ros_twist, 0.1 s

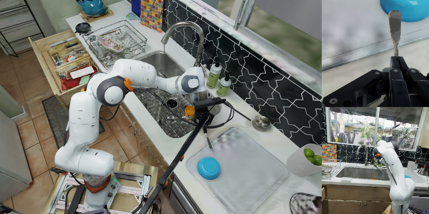R 297 -521 304, -69 -30 -66, -40 92 -1, 5. Camera -243 -364 1238, 58 9 -81, 16 -99 0

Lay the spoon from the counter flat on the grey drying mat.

twist: {linear: {x: -0.073, y: -0.119, z: -0.011}, angular: {x: -0.01, y: -0.03, z: -0.21}}
gripper: {position: 0.000}
